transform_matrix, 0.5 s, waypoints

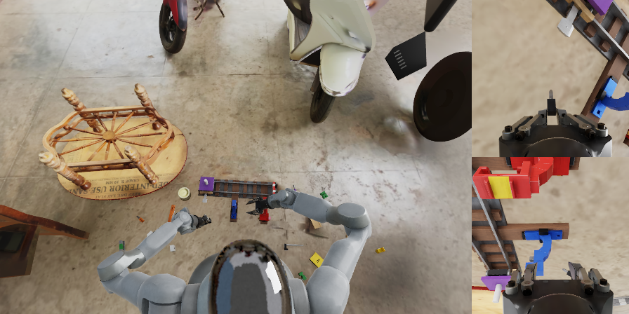R 440 -35 159, 4 67 -74, -100 6 0, 50. L 382 191 78, 20 -35 -91, 48 -78 41, 13. Camera 46 17 1541, 47 1 -88, 0 -100 -1
right matrix: -0.047 -0.998 0.039 0.440 -0.742 0.061 0.668 -0.035 -0.669 0.002 -0.743 0.159; gripper: 0.050
left matrix: 0.856 0.475 0.204 0.382 0.517 -0.780 -0.352 0.191 -0.008 0.406 -0.914 0.078; gripper: 0.013

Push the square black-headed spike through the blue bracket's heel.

right matrix: -0.047 -0.998 0.038 0.440 -0.741 0.061 0.668 -0.035 -0.669 0.003 -0.743 0.159
left matrix: 0.527 0.849 0.030 0.404 0.734 -0.438 -0.519 0.128 -0.428 0.296 -0.854 0.088; gripper: 0.000
